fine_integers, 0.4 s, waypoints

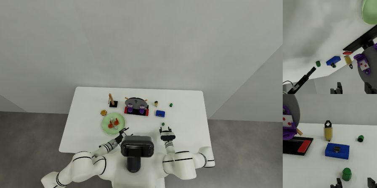R 304 -224 50, 82 2 -57, 3 -100 0, 55. L 245 53 177, 63 -65 -43, 78 53 33, 47. Camera -86 -41 1330, 49 0 -87, -2 -100 -1
30420,-22393,4965,-27748,-410,-14494,5454,24473,5311,17661,11241,16894,-2749,4710

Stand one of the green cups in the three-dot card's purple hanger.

30236,-22070,4828,-27740,-378,-14481,5495,24467,5317,17648,11227,16904,-2746,4739
